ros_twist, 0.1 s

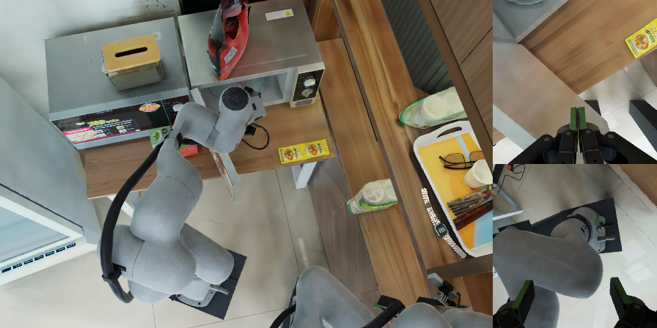R 18 -332 447, 3 34 -94, -23 -91 -34, 86. L 423 248 294, 16 8 -98, 1 -100 -8, 0. Camera -111 11 1589, 32 12 -94, 35 -94 0

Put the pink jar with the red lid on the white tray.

right_twist: {linear: {x: 0.000, y: 0.000, z: 0.000}, angular: {x: 0.00, y: 0.00, z: 0.00}}
right_gripper: {position: 0.085}
left_twist: {linear: {x: 0.061, y: -0.040, z: -0.011}, angular: {x: 0.26, y: -0.54, z: 0.37}}
left_gripper: {position: 0.000}
